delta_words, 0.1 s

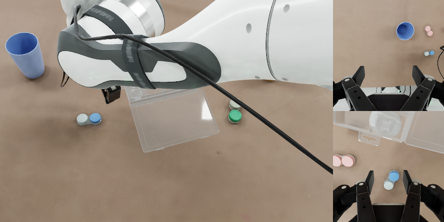R -116 630 452, -1 100 3, 53 3 -84, 54. L -401 355 532, 0 100 -4, 100 0 -6, 87. Camera 711, 4 84 54, 100 -5 0

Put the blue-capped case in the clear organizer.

R left 19 down 11 near 25 tipnear 7 cw 19 tipleft 10 close 1 L open 1
